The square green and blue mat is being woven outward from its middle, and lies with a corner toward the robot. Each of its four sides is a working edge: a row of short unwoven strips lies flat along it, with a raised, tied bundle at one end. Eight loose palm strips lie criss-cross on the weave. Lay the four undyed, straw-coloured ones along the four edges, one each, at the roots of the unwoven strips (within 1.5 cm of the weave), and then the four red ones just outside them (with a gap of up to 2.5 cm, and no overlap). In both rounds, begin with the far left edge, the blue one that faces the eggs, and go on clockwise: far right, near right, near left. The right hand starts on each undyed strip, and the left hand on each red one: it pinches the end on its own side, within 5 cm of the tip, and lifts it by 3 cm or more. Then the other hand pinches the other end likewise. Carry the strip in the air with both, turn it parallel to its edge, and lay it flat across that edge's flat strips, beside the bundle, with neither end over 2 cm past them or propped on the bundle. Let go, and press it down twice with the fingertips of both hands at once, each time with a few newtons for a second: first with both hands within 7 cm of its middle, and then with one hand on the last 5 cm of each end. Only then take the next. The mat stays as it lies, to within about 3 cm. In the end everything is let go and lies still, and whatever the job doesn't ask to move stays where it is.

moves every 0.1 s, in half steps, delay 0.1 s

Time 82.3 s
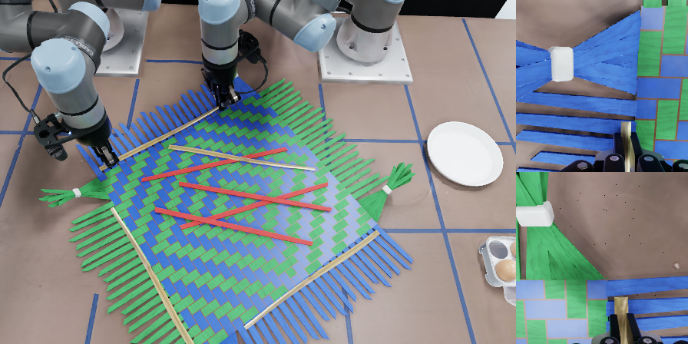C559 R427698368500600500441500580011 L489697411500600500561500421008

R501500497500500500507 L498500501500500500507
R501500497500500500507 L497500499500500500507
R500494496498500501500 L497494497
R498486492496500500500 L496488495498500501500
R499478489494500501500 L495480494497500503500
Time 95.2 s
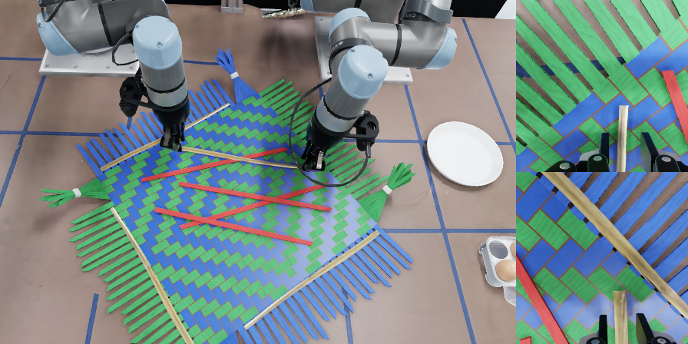C559 R465694379500600500516500599027 L539693369486599501492500400028

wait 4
R500510500500498500500 L500508500500502500500
R501520502500494500500 L500518500500506500500
R501528502 L500526500500506500500
R500534504 L500530500
R500526504 L500524500
R500520504 L500518500
R500512504 L500512500
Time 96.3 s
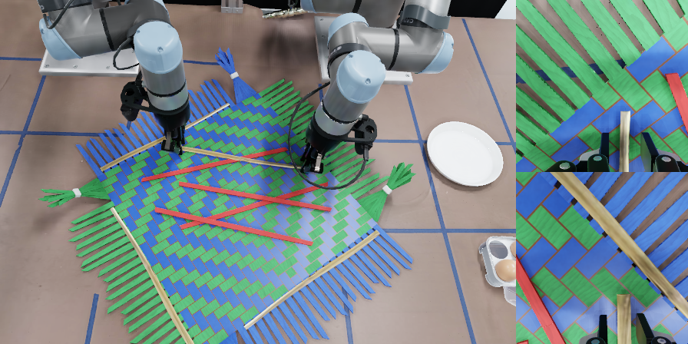C559 R466697379500600500514500599027 L539696369486599501489500401028

R500508504 L500506500
R500506504 L500504500
R500504504
R499504503
hold
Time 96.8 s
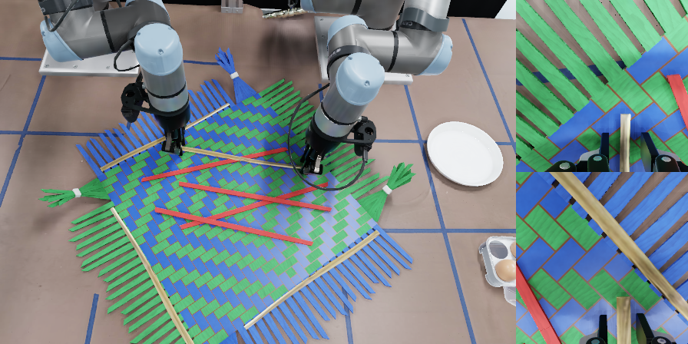C559 R465698379500600500513500599027 L539697369486599501489500401028

hold
hold
hold
hold
R500498500500500500473
R500498500500500500473
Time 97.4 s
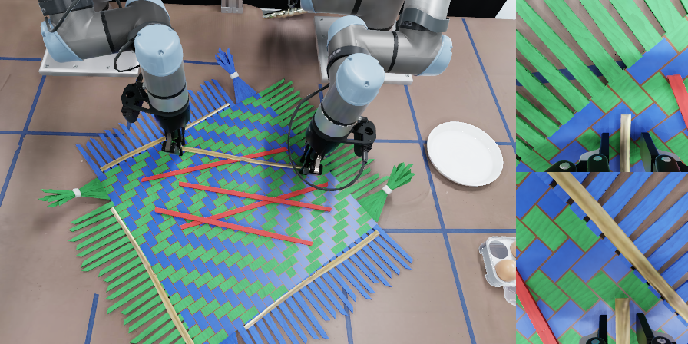C559 R465698380500600500513500599027 L539697369486599501489500401028

R500498500500502500473
hold
R500488500500502500488
R500476500500500500489
R500458500500500500489
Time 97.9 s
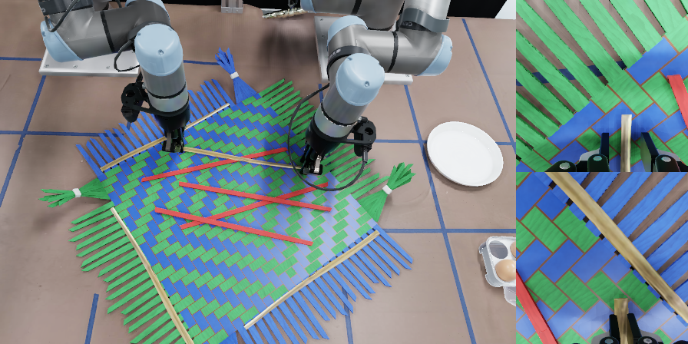C559 R465698380500600501514499599011 L539697369486599501489500401028

R499444498500500500489
R499442498
R501444497
R501460497
R502474499
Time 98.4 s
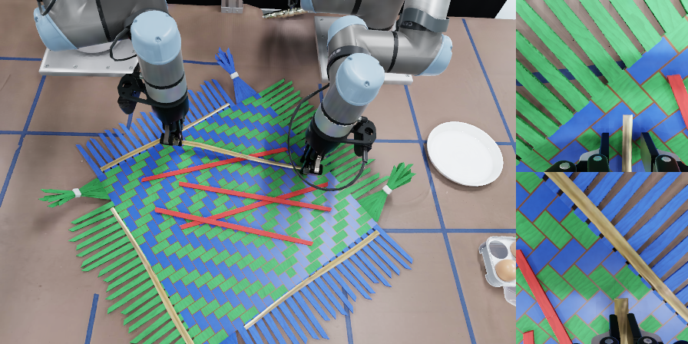C559 R465691380500600501514499599011 L539697369486599501489500401028

R500486500
R500492500
R500496500
hold
hold
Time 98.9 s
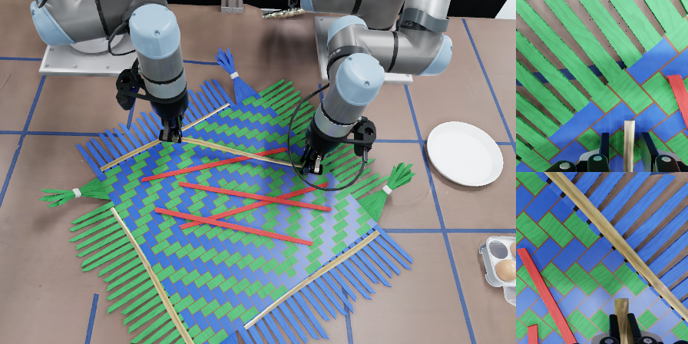C559 R465688380500600501514499599011 L539697369486599501489500401028

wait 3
L500500500500500500473
L502500499500500500473
L502500499500500500473
hold
L503494501501500497486
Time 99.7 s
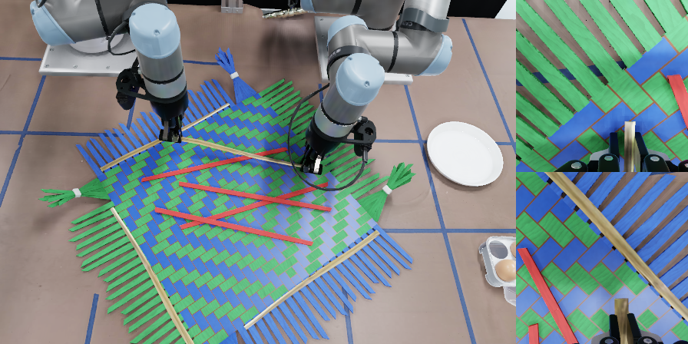C559 R465688380500600501514499599011 L539697369486599501489500401011

L503488501500500496493
L504474500499500489493
L504462498500500485493
L504454498498500481493
L504448498497500479493
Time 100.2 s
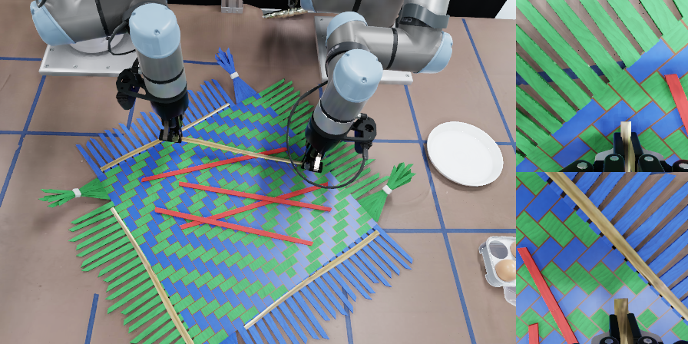C559 R465688380500600501514499599011 L540695369489599501489500401008

L502452499497500479493
L502458499497500484493
L500470500499500487493
L500480500498500492493
L500490500
